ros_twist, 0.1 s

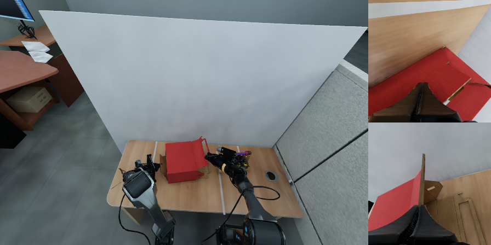R 348 -51 187, 75 49 -46, 18 -80 -57, 2. L 321 242 65, 66 -51 -55, 73 28 62, 0. Camera -120 79 924, 69 3 -72, 8 -100 3

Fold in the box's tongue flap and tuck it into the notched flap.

right_twist: {linear: {x: 0.000, y: 0.000, z: 0.000}, angular: {x: 0.00, y: 0.00, z: 0.00}}
right_gripper: {position: 0.000}
left_twist: {linear: {x: 0.000, y: 0.001, z: 0.137}, angular: {x: 0.25, y: 0.07, z: -0.16}}
left_gripper: {position: 0.000}
